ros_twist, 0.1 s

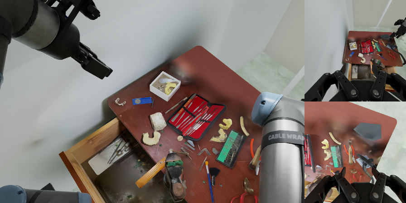R 708 -72 145, -11 -3 -99, 24 -97 1, 87. L 372 368 437, 48 2 -88, 2 -100 -1, 88. Camera 222 0 851, 35 41 -84, 76 -66 0

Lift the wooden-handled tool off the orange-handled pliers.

right_twist: {linear: {x: 0.019, y: 0.066, z: -0.176}, angular: {x: -0.04, y: 0.17, z: 0.07}}
right_gripper: {position: 0.087}
left_twist: {linear: {x: 0.000, y: 0.000, z: 0.000}, angular: {x: 0.00, y: 0.00, z: 0.00}}
left_gripper: {position: 0.088}
